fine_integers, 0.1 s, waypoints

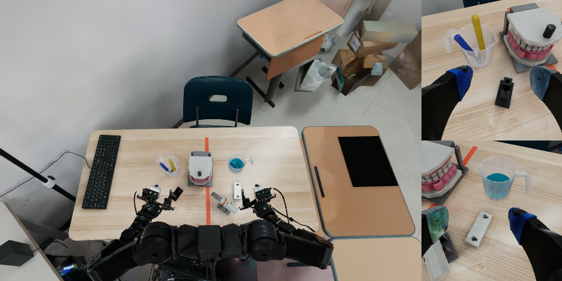R 259 -185 183, 87 31 -39, 33 -94 -1, 59. L 262 193 187, 86 -31 -41, -34 -94 0, 59. Camera -113 7 1295, 49 -2 -87, -2 -100 1
25876,-18497,18339,-24389,-4126,-16065,5912,26183,19320,18726,24527,-4328,15901,5890

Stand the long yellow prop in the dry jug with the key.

25639,-18968,18558,-24427,-4048,-16024,6024,26220,19362,18766,24527,-4255,15906,6010
